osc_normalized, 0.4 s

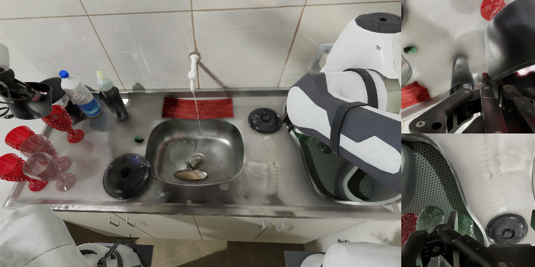R 352 -249 381, 9 -2 -100, 25 97 0, 88. L 458 563 431, 35 -7 -93, 47 88 11, 8. Camera 2 -1 914, 55 8 -83, 4 -100 -7

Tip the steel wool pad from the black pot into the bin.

[0.000, 0.000, 0.000, 0.000, 0.000, 0.000, -1.00, 0.005, -0.347, -0.030, -0.084, -0.245, 0.390, 0.99]
